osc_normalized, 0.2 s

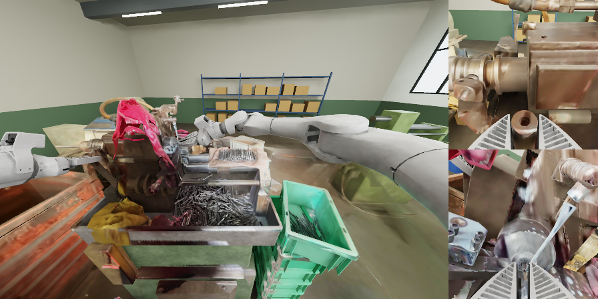R 671 255 92, 17 91 -38, 91 0 42, 12. L 505 575 91, 92 -1 -40, -1 -100 0, 30. Base. Camera 57 24 359, 89 1 -45, 1 -100 0

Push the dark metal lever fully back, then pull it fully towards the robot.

[0.000, 0.000, 0.000, 0.000, 0.000, 0.000, 0.79, 0.023, 0.000, 0.005, 0.000, 0.032, 0.010, 1.00, 0.000, 0.000, 0.000]
